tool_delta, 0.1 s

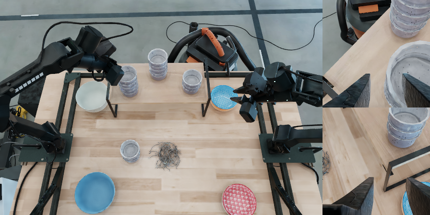R 244 733 403, -66 67 32, 43 -1 90, 27. L -180 729 533, 50 76 42, 65 0 -76, 27. Camera 1022, -2 90 44, 100 2 0

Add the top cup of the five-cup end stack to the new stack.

R500500500500500500501 L497504525499500501501
